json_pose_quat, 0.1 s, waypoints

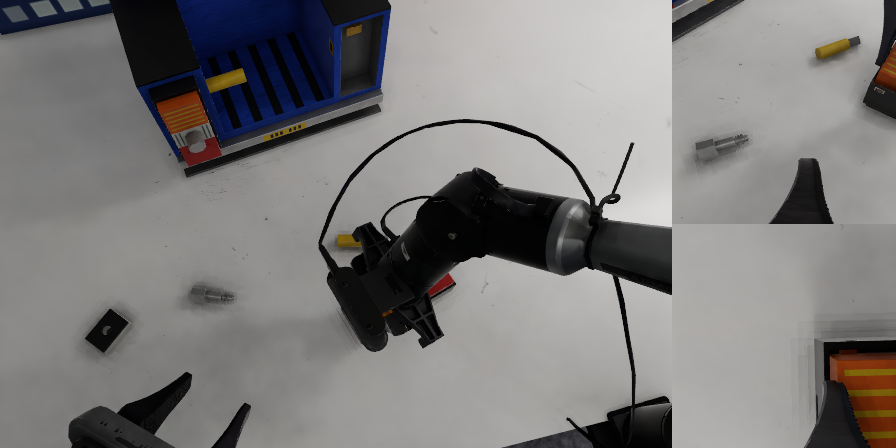R 217 -9 63, -8 33 -94, 96 28 2, 46. L 145 172 163, 64 -55 -53, -65 -76 0, 57. Camera 91 66 683, 36 -9 -93, -24 -97 0
{"right": {"position": [0.217, -0.009, 0.063], "rotation": [0.130, -0.589, -0.790, -0.109], "gripper": 0.046}, "left": {"position": [0.145, 0.172, 0.163], "rotation": [0.169, 0.822, -0.303, 0.453], "gripper": 0.057}}

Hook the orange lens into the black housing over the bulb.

{"right": {"position": [0.216, -0.002, 0.064], "rotation": [0.144, -0.592, -0.784, -0.114], "gripper": 0.034}, "left": {"rotation": [0.168, 0.820, -0.305, 0.454], "gripper": 0.058}}
